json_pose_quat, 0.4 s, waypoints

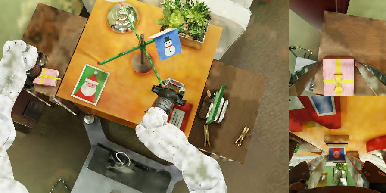R 595 -44 73, 81 -6 -58, 8 100 0, 53. L 399 533 14, -4 15 -99, 97 24 0, 96. Camera 224 -60 1336, 20 9 -98, 39 -92 0
{"right": {"position": [0.595, -0.044, 0.073], "rotation": [0.459, 0.034, 0.888, -0.018], "gripper": 0.053}, "left": {"position": [0.399, 0.533, 0.014], "rotation": [0.062, -0.614, -0.785, -0.047], "gripper": 0.096}}

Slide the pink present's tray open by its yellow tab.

{"right": {"position": [0.597, -0.044, 0.072], "rotation": [0.459, 0.034, 0.888, -0.017], "gripper": 0.012}, "left": {"gripper": 0.054}}
